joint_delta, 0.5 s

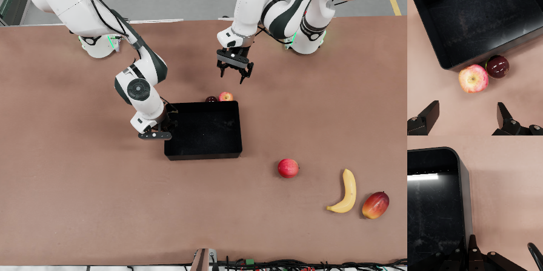R joints 25 27 11 -114 -3 144 39, 493 -152 71, 1 5 -100, -1 -100 -6, 5. L joints -9 -9 -50 -151 7 159 -40, 292 131 154, 27 -11 -96, -40 -92 0, 81. Camera 863 31 1046, -34 -2 -94, 0 100 -2

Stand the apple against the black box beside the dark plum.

R498507502501501502494535 L501501500502500500500500
